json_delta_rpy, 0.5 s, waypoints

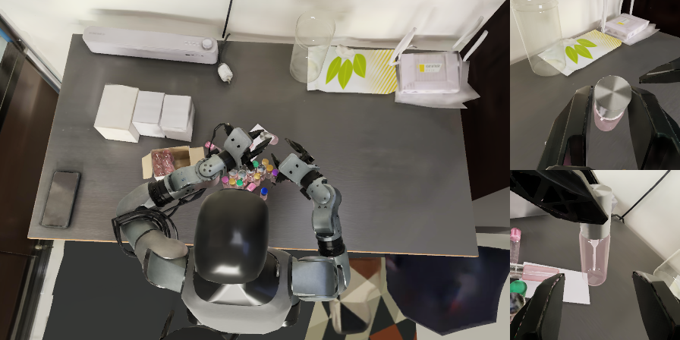R 311 -73 164, 73 62 -28, 67 -62 40, 46. L 327 -28 194, 66 -73 -19, -74 -67 1, 23. Camera -27 -22 1052, 30 1 -95, 8 -100 1

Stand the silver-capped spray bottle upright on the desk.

{"right": {"position": {"x": 25.2, "y": 22.9, "z": -10.9}, "rotation": {"roll": -0.1, "pitch": -0.2, "yaw": 0.1}}, "left": {"position": {"x": -0.2, "y": 0.5, "z": 0.7}, "rotation": {"roll": 0.1, "pitch": -0.1, "yaw": 0.2}, "grip": 0.00}}
